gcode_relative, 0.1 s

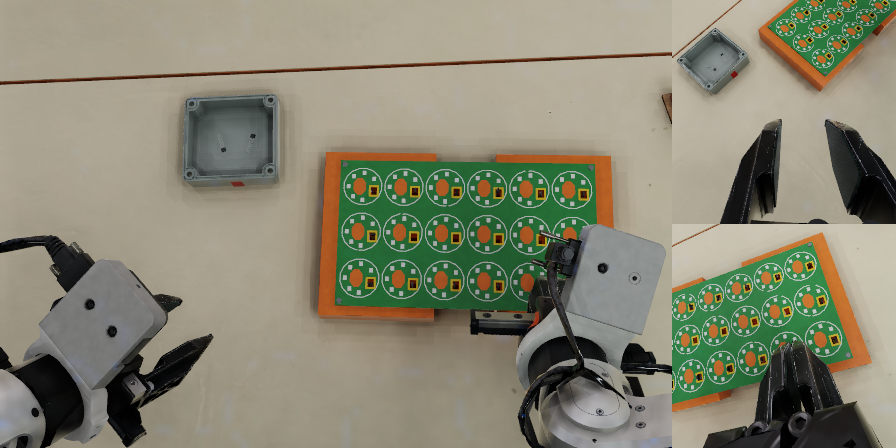R 285 -112 55, 67 -1 -74, -3 -100 -1, 1. L 247 140 121, 48 -52 -71, -73 -68 0, 30. Camera 163 -12 690, 26 9 -96, 1 -100 -8

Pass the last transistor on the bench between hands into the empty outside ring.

T1 G91 G1 X0.0 Y0.0 Z0.0 A0.0 B0.0 C0.0 S0.0
T2 G91 G1 X0.0 Y0.4 Z-0.1 A-0.1 B0.2 C0.1 S30.2
